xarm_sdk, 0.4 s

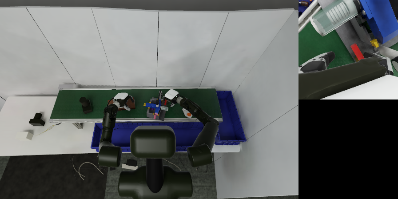R 509 -123 63, -2 18 -98, 71 70 11, 58, tips -7 110 175, -8 186 179, -15 118 112, -34 121 109, -54 124 107. L 427 165 183, -12 -47 -88, 97 -25 1, 57, tips 7 116 171, 9 192 173, 20 125 109, 38 127 108, 58 129 106. Camera -161 9 1270, 51 2 -86, -1 -100 -2
right.set_servo_cartesian([509.3, -123.3, 63.4, 173.4, -8.0, 135.7])
right.set_gripper_position(481)
right.move_thumb(-7.1, 110.4, 175.0)
right.move_index(-8.1, 185.9, 179.3)
right.move_middle(-14.9, 118.4, 111.5)
right.move_ring(-34.2, 120.8, 109.1)
right.move_little(-54.0, 123.7, 107.4)
left.set_servo_cartesian([427.2, 165.1, 183.2, 179.5, 28.9, 75.1])
left.set_gripper_position(475)
left.move_thumb(6.8, 115.5, 171.2)
left.move_index(9.0, 192.0, 172.9)
left.move_middle(19.5, 124.9, 108.6)
left.move_ring(38.2, 126.6, 108.4)
left.move_little(57.7, 129.1, 105.7)

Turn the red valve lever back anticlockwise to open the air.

right.set_servo_cartesian([506.2, -122.4, 48.5, 174.3, -8.3, 135.8])
right.set_gripper_position(545)
right.move_thumb(-7.0, 111.0, 174.8)
right.move_index(-8.1, 185.1, 179.2)
right.move_little(-53.9, 123.7, 107.3)
left.set_gripper_position(539)
left.move_thumb(6.8, 116.0, 171.1)
left.move_index(8.9, 191.6, 172.9)
